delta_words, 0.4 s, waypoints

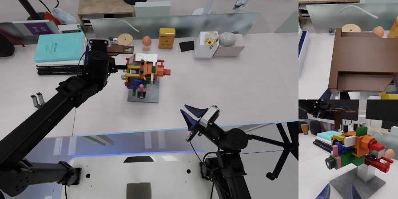R 141 547 192, -73 -1 68, 68 3 73, 24. L -157 510 390, 1 50 87, 100 0 -2, 6. Camera 793, 1 92 39, 100 -1 0

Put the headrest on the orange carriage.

R right 0 open 1 L right 89 up 33 near 41 cw 2 close 6
